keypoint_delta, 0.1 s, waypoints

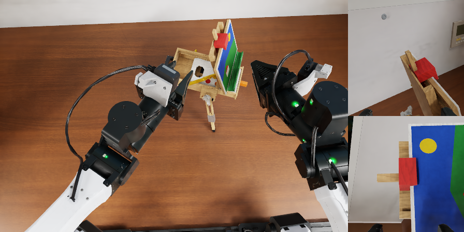R 181 549 323, -42 25 87, 31 94 -12, 34. L 15 538 315, 55 0 84, 84 -2 -55, 41. Camera 896, 0 93 37, 100 0 0

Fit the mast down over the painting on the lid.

R504494490494493499496502500 L500500500504500498496501502
